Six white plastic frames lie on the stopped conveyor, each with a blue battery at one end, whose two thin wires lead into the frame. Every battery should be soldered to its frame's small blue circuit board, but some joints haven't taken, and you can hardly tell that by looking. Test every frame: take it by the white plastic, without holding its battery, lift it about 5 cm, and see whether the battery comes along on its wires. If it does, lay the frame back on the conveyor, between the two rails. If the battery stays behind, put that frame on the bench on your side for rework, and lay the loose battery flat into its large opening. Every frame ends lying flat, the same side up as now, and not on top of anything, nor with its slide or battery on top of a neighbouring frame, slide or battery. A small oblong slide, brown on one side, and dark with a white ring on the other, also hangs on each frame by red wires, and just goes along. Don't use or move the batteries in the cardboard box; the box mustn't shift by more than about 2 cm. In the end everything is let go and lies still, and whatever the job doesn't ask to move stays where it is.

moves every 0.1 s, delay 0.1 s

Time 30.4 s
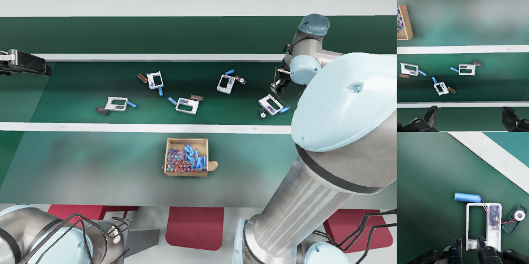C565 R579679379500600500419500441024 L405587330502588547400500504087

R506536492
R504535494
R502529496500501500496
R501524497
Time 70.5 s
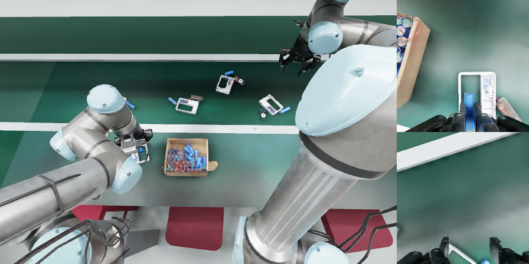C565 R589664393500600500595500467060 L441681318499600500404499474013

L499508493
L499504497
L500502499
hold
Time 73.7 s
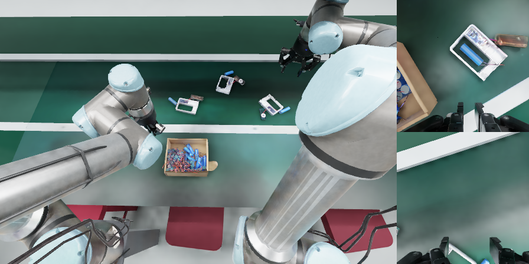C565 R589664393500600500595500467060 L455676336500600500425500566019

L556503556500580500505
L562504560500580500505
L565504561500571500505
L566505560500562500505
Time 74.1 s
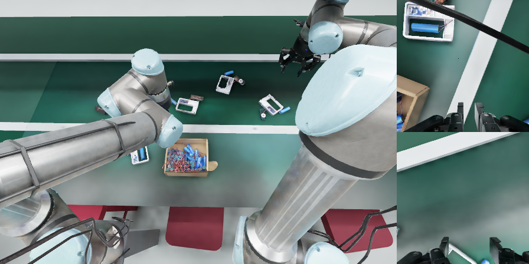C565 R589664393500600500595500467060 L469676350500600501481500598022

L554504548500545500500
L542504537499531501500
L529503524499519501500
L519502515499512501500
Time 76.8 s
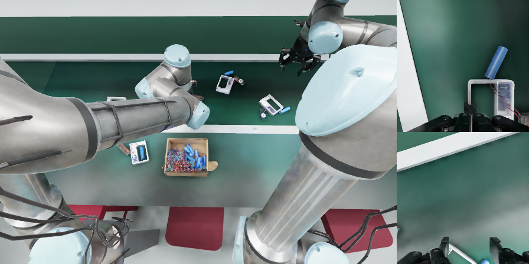C565 R589664393500600500595500467060 L481689364500600500525500597002

L499460500
L499464500
L499473500
L499481500
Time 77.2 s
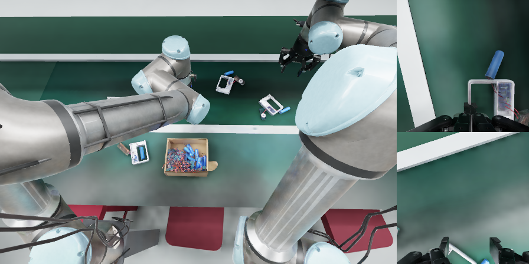C565 R589664393500600500595500467060 L481681364500600500525500597002

L499487500
L499492500
L499495500
L499497500
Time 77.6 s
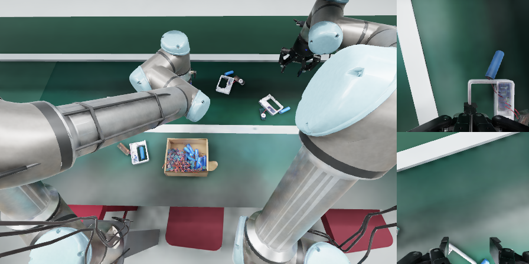C565 R589664393500600500595500467060 L481678364500600500525500597003

L499498500
L499498500
L500498500
hold
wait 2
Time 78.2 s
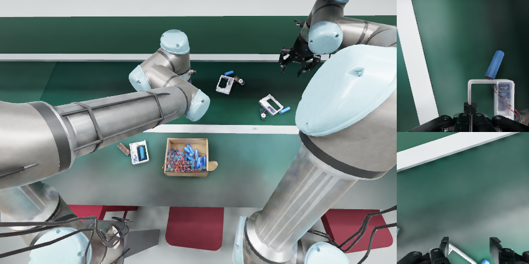C565 R589664393500600500595500467060 L481677364500600500525500597003

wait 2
L501506499
L502512498
L503524496
L505536495
L505537495
L504534496
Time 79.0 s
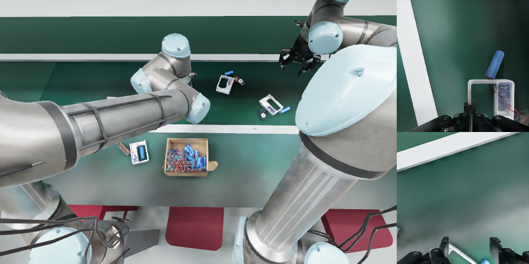C565 R589664393500600500595500467060 L482681364500600500525500597003

L503528497
L501522499
L501516499500500500522
L500511500500500500522
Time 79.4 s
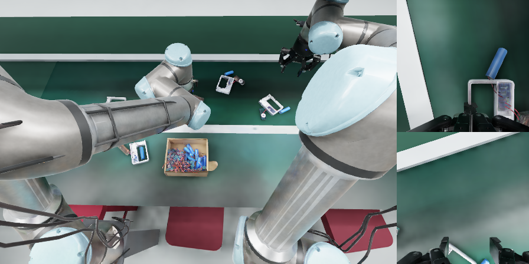C565 R589664393500600500595500467060 L483688363500600500525500597003

L500507500500500500522
L500505500500500500522
L500503499500500500515
L500503499
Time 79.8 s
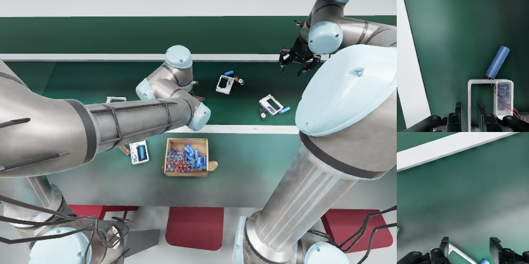C565 R589664393500600500595500467060 L483689363500600500524500597025

L500502499
hold
hold
hold
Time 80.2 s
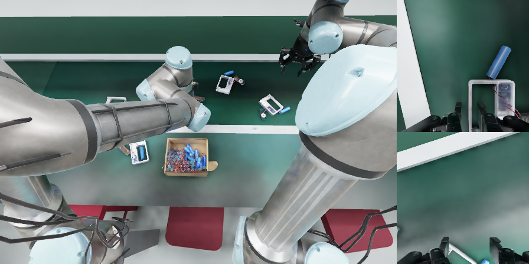C565 R589664393500600500595500467060 L483690363500600500524500597025

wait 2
L500492501
L500485501
L500464497500500500516
L500444494500500500516
L499429486500500500531
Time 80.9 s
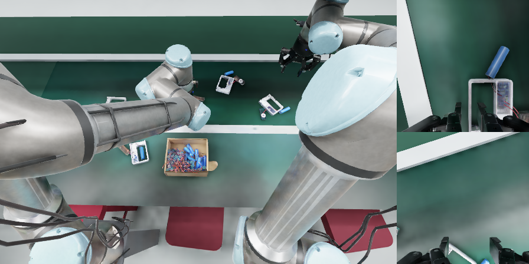C565 R589664393500600500595500467060 L483687363500600500525500597025

L499421479500500500531
L498432478500500500527
L498446480500500500519
L498463485500500500512
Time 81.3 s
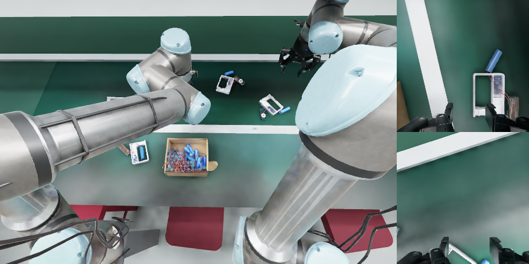C565 R589664393500600500595500467060 L483669358500600500525500597056

L499475489
L499485493
L500491496
L500494498
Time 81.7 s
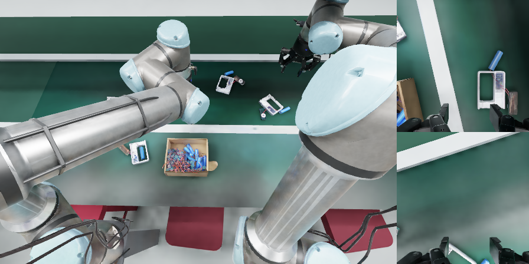C565 R589664393500600500595500467060 L482663356500600500525500597060

L500496499
L500497499
L500498499
L500498500
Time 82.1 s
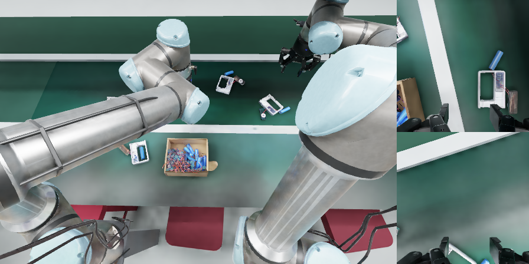C565 R589664393500600500595500467060 L482663356500600500525500597060

hold
hold
hold
hold
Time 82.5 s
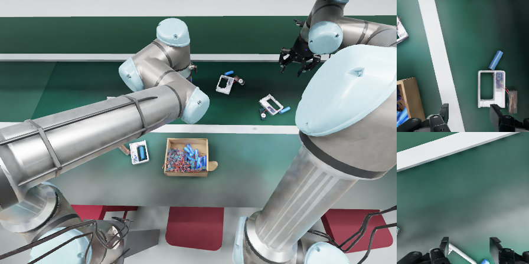C565 R589664393500600500595500467060 L482662356500600500525500597060

hold
hold
hold
hold
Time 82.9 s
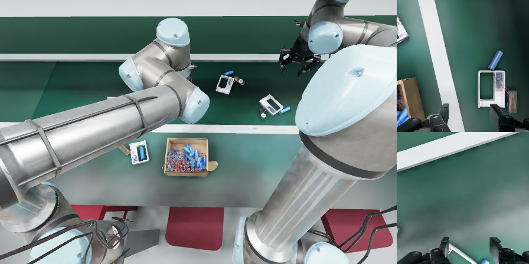C565 R589664393500600500595500467060 L482662356500600500525500597060

hold
hold
hold
hold
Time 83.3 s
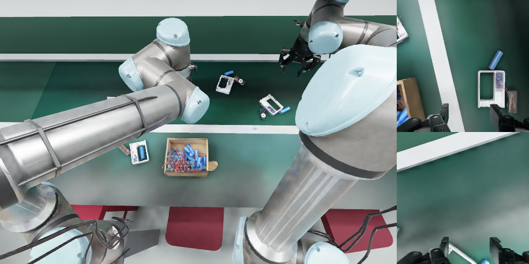C565 R589664393500600500595500467060 L482662356500600500525500597060

hold
hold
hold
hold
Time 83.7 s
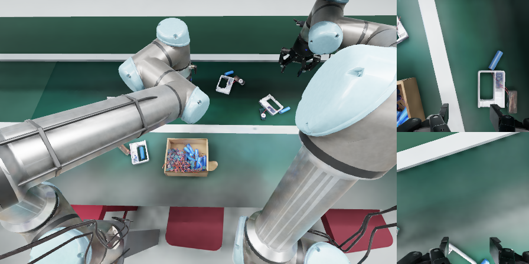C565 R589664393500600500595500467060 L482662356500600500525500597060

done
